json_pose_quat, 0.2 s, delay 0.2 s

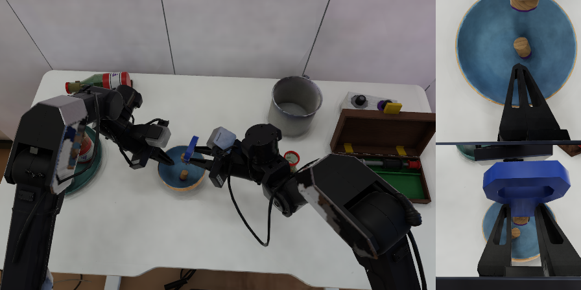R 372 59 147, 30 91 -30, 95 -31 0, 23. L 392 130 67, -17 -69 -70, -97 24 0, 0. Camera 52 -4 790, 48 2 -88, 4 -100 0
{"right": {"position": [0.372, 0.059, 0.147], "rotation": [0.346, -0.652, -0.472, -0.482], "gripper": 0.023}, "left": {"position": [0.392, 0.130, 0.067], "rotation": [0.304, 0.569, -0.727, 0.235], "gripper": 0.000}}

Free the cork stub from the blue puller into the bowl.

{"right": {"position": [0.379, 0.073, 0.086], "rotation": [0.366, -0.627, -0.496, -0.477], "gripper": 0.000}, "left": {"position": [0.392, 0.130, 0.066], "rotation": [0.305, 0.570, -0.726, 0.234]}}
